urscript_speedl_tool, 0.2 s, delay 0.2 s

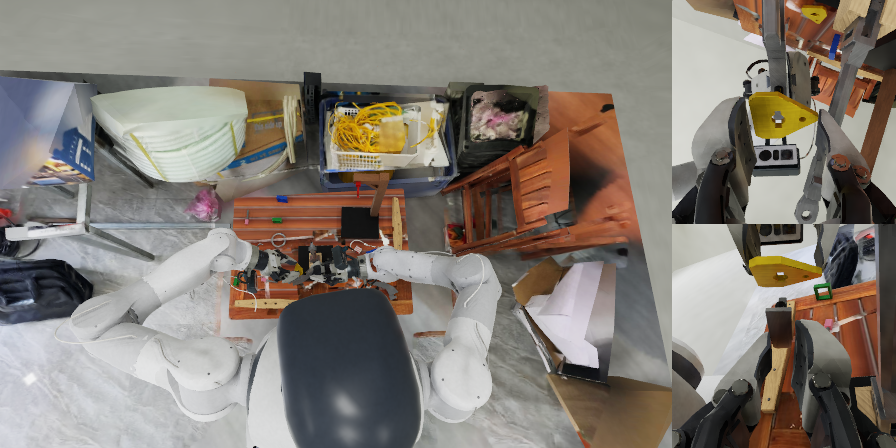R -73 1176 206, -99 -2 -14, -14 33 94, 13. L -124 1142 214, 74 66 -10, -15 31 94, 43. Camera 1325, 0 95 30, 100 0 0

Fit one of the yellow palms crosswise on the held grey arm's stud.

speedl(in_tool([0.000, 0.000, 0.000, 0.00, 0.00, 0.00]), a=5) # right
rq_move(255) # right
speedl(in_tool([0.002, -0.001, 0.028, -0.02, -0.06, -0.02]), a=5) # left
rq_move(195) # left
